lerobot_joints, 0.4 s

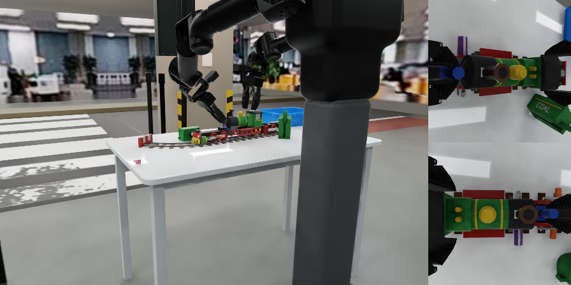R joints 95 -165 -75 -59 -30 32 60, 566 -59 147, -2 20 -98, 100 8 0, 61. L joints 110 148 80 -52 48 -3 -51, 551 98 111, 6 -71 -71, -100 -8 0, 15. Camera -729 828 344, 86 -46 -23, -47 -88 0
{"right_j1.pos": 95.1, "right_j2.pos": -165.2, "right_j3.pos": -74.7, "right_j4.pos": -58.6, "right_j5.pos": -29.6, "right_j6.pos": 31.9, "right_j7.pos": 60.2, "right_grip.pos": 62, "left_j1.pos": 110.4, "left_j2.pos": 147.5, "left_j3.pos": 79.6, "left_j4.pos": -52.3, "left_j5.pos": 48.0, "left_j6.pos": -3.3, "left_j7.pos": -50.9, "left_grip.pos": 15}

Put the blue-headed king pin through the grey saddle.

{"right_j1.pos": 95.1, "right_j2.pos": -165.2, "right_j3.pos": -74.7, "right_j4.pos": -58.6, "right_j5.pos": -29.6, "right_j6.pos": 31.9, "right_j7.pos": 60.2, "right_grip.pos": 62, "left_j1.pos": 111.2, "left_j2.pos": 148.4, "left_j3.pos": 79.5, "left_j4.pos": -50.6, "left_j5.pos": 47.7, "left_j6.pos": -4.2, "left_j7.pos": -51.1, "left_grip.pos": 0}
